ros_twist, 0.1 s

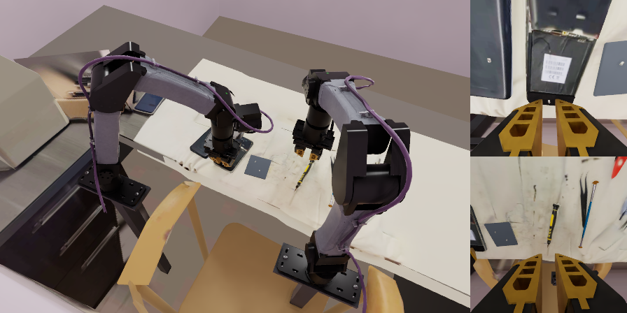R 254 -186 115, -1 0 -100, 1 -100 0, 14. L 195 41 26, 0 1 -100, 0 -100 -1, 14. Camera -275 -204 798, 53 23 -82, 40 -92 0

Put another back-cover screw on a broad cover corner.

right_twist: {linear: {x: 0.000, y: 0.000, z: 0.000}, angular: {x: 0.00, y: 0.00, z: 0.00}}
right_gripper: {position: 0.013}
left_twist: {linear: {x: 0.005, y: 0.002, z: 0.076}, angular: {x: 0.00, y: 0.00, z: 0.00}}
left_gripper: {position: 0.013}
